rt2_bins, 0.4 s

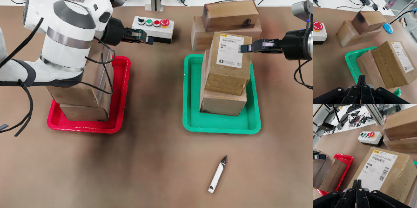R 504 -261 274, 43 69 -58, 37 -73 -58, 1. L 562 22 245, 29 -76 -58, -50 -64 58, 0. Camera -8 -3 860, 49 0 -87, 0 -100 0

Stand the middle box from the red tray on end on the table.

0 127 163 128 116 141 123 254 129 163 137 126 128 127 253
